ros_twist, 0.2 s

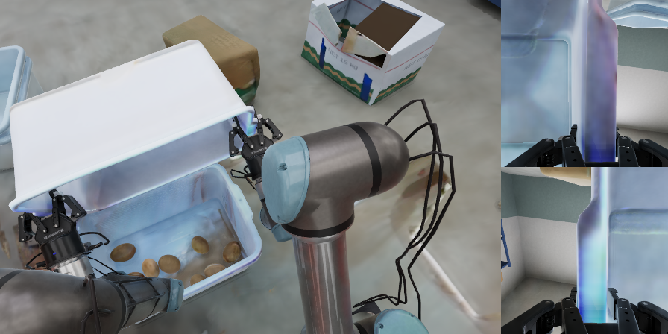R 577 -253 520, 91 -8 40, 12 99 -9, 43. L 608 241 487, 92 1 40, 4 99 -12, 44. Camera 105 -24 1092, 48 -25 -84, -46 -89 0

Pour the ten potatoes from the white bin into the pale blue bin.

right_twist: {linear: {x: -0.051, y: -0.214, z: 0.006}, angular: {x: 0.13, y: 0.69, z: -0.24}}
right_gripper: {position: 0.004}
left_twist: {linear: {x: 0.047, y: -0.227, z: 0.025}, angular: {x: 0.10, y: 0.68, z: -0.24}}
left_gripper: {position: 0.005}
